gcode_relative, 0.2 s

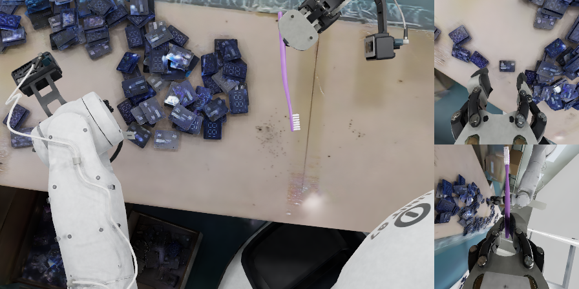R 390 -108 229, -8 97 -22, -24 19 95, 10. L 529 209 56, 38 -3 -93, -5 -100 1, 56. Camera 209 156 1009, 15 -11 -98, -59 -80 0

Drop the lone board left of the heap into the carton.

T1 G91 G1 X0.0 Y0.0 Z0.0 A0.0 B0.0 C0.0 S0.0
T2 G91 G1 X11.3 Y-5.0 Z-8.7 A0.1 B-0.3 C-1.1 S57.1
